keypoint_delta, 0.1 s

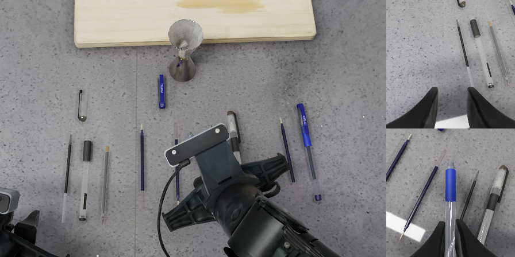R 63 661 146, -14 87 47, 88 -10 46, 9. L -175 631 83, 13 81 57, 98 0 -22, 24. Camera 718, 5 95 30, 100 -6 0

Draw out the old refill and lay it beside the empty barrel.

R455482512518489527505493509 L490501502513494502506495509
